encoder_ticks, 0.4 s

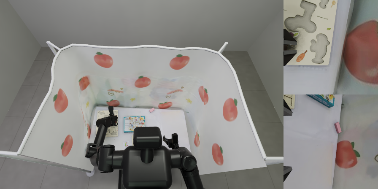R joints 58 -18 -2 -141 -15 26 -5, 251 -229 146, 80 12 -59, 14 -99 -1, 86. L joints -9 28 -12 -90 61 56 38, 471 304 40, 48 8 -88, 16 -99 0, 10. Camera -112 40 1499, 51 -2 -86, -1 -100 1
2713,1846,2030,449,1881,2339,1995,86,1951,2367,1906,1024,2746,2689,2486,10

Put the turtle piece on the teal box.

2713,1846,2030,449,1881,2339,1995,86,1993,2397,1927,892,2807,2765,2530,4
